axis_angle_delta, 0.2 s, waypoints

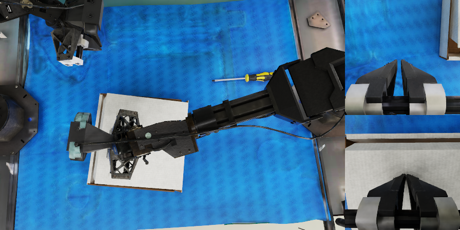R -101 127 97, 7 39 -92, 99 -14 2, 0. L 149 165 145, -2 -40 -91, -99 13 -3, 0. Camera -170 -7 771, 20 -1 -98, -6 -100 0

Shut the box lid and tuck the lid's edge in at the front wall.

right position: -0.5 0.6 1.3; rotation: 0.91 0.39 0.17 2.3
left position: -0.3 0.5 -1.4; rotation: 0.84 0.51 -0.19 2.6
